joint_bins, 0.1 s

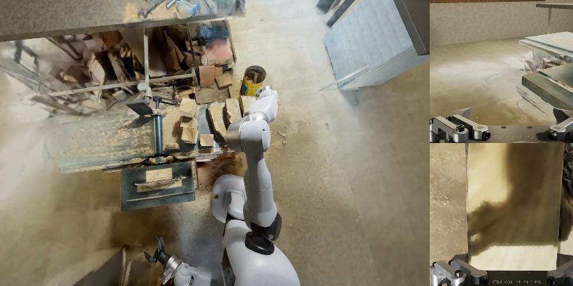R joints -109 -41 -48 81 -9 33 40, 49 -774 117, 3 -6 -100, 94 34 1, 97. L joints 85 -77 -33 -116 -11 27 6, 538 209 99, 94 -17 -29, -18 -98 0, 102. Camera 233 -394 968, 3 -15 -99, -97 -22 0

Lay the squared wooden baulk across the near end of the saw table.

131 124 123 128 124 132 132 141 128 128 128 128 128 128 128 255
